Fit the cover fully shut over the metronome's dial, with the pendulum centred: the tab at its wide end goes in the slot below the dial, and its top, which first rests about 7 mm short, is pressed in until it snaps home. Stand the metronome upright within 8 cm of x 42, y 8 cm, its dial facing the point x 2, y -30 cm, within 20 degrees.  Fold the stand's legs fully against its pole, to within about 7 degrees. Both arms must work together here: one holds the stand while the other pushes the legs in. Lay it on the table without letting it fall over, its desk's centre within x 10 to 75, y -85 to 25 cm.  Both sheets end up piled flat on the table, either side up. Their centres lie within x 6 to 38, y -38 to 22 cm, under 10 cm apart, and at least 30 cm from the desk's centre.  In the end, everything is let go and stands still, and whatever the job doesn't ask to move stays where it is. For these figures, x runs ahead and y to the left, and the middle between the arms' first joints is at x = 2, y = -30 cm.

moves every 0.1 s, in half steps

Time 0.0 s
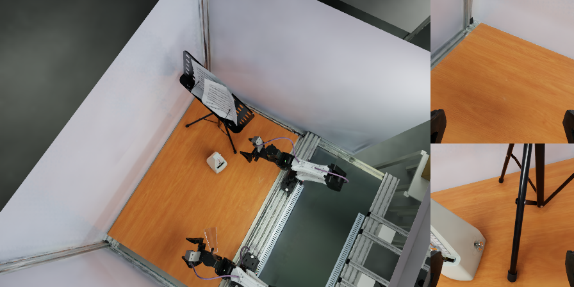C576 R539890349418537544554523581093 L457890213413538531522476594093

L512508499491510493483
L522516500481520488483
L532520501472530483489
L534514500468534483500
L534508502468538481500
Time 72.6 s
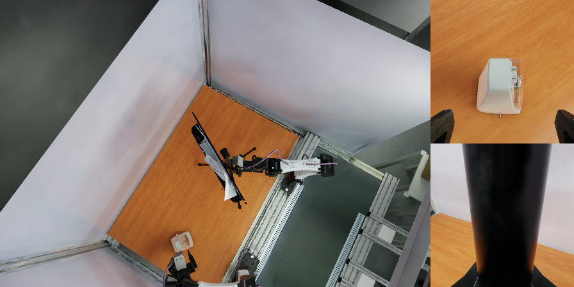C576 R505852314401510509509499600017 L453878206478573565593497536080

R527446451502524520490
R525448465502526520490
R526450457500524520490
R525448455500526520490
R523446469498526520490
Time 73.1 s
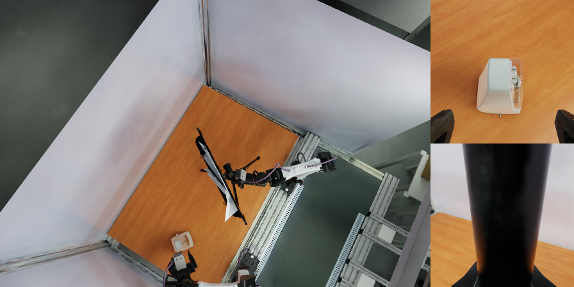C576 R509852300402509516516495599017 L453878206478573565593497536080

R520448460496526521490
R517450454496526521490
R510450465494526521490
R511448455494524519490
R511442449492524521490
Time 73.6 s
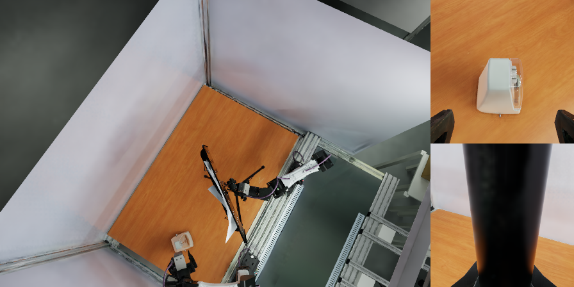C576 R512854287403509523522490597017 L453878206478573565593497536080

R508434463490524521490
R508442465488522523490
R509456473486522522490
R505480491486522520490
R502500502488518517490
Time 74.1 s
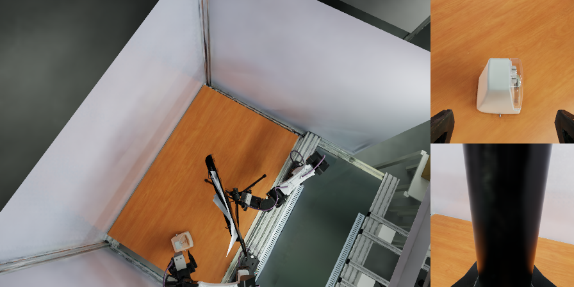C576 R514853278404505529529491595017 L453878206478573565593497536080

R501496506488512515490
R501508510489510513490
R501516508491508511490
R498520504493506509490
R498524502495506507490
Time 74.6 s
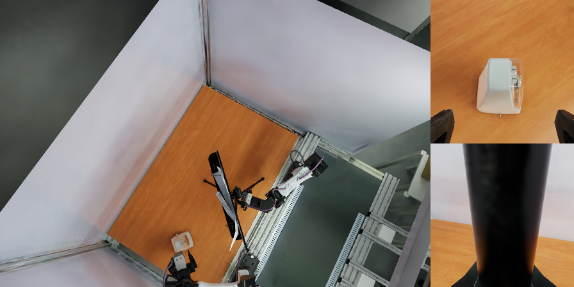C576 R514857279405502532532495595017 L453878206478573565593497536080

R498518500495504507490
R498512502495504507490
R498508502495504507490
R498512500496504504490
R498516500
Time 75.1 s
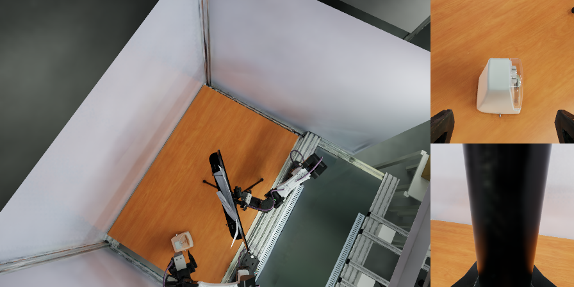C576 R514860279406501533533497594017 L453878206478573565593497536080

R498520500
R498520500
R498518498
R496518496
R496516496
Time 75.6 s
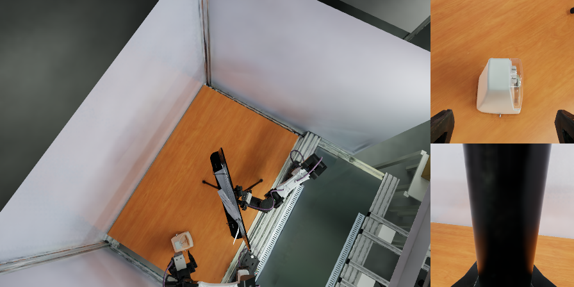C576 R514860280406500534534499594017 L453878206478573565593497536080

R496516496
R496516496
R498516496
R498514496
R498512496
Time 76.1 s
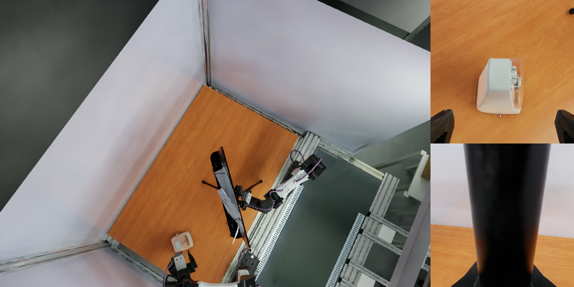C576 R514861280406499535535500594017 L453878206478573565593497536080

R500512496
R500512496
R500510498
R500510498
R500510498
R500510496
R500510498
R500510498
R500510498
R500510496
R500510496
R500510496
R500508496502498498540 L500500500500500500495
R500508496502498498540 L500500500500500500495
R500508498502498498538 L500500500500500500492
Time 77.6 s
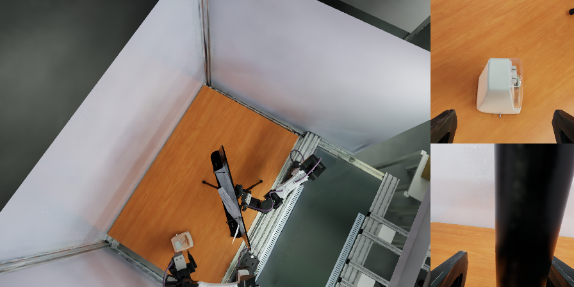C576 R514862278406500534534499594055 L453878206478573565593497536075

R499502506502502498507 L500500500500500500492
R499498510 L500500500500500500492
R501496510 L500500500500500500492
R501496508 L500500500500500500493
R501496506
